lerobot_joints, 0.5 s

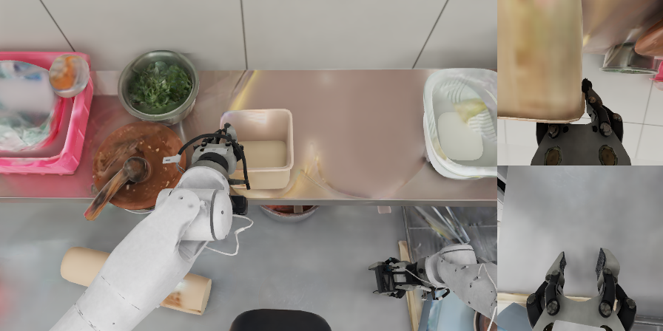R joints -134 37 90 -95 -55 -35 -41, 320 -291 44, -6 71 -70, 100 8 0, 59. L joints 93 73 -131 -89 102 -37 32, 519 93 558, 81 -8 -59, 2 99 -11, 4. Camera 144 0 1324, 38 5 -92, 3 -100 -5
{"right_j1.pos": -133.5, "right_j2.pos": 36.9, "right_j3.pos": 89.6, "right_j4.pos": -94.6, "right_j5.pos": -55.5, "right_j6.pos": -35.3, "right_j7.pos": -41.2, "right_grip.pos": 49, "left_j1.pos": 92.8, "left_j2.pos": 73.4, "left_j3.pos": -130.7, "left_j4.pos": -89.5, "left_j5.pos": 102.0, "left_j6.pos": -36.6, "left_j7.pos": 31.9, "left_grip.pos": 3}

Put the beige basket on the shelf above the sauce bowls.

{"right_j1.pos": -133.5, "right_j2.pos": 36.9, "right_j3.pos": 89.6, "right_j4.pos": -94.6, "right_j5.pos": -55.5, "right_j6.pos": -35.3, "right_j7.pos": -41.2, "right_grip.pos": 49, "left_j1.pos": 94.3, "left_j2.pos": 76.6, "left_j3.pos": -128.5, "left_j4.pos": -88.7, "left_j5.pos": 101.4, "left_j6.pos": -35.8, "left_j7.pos": 27.3, "left_grip.pos": 0}
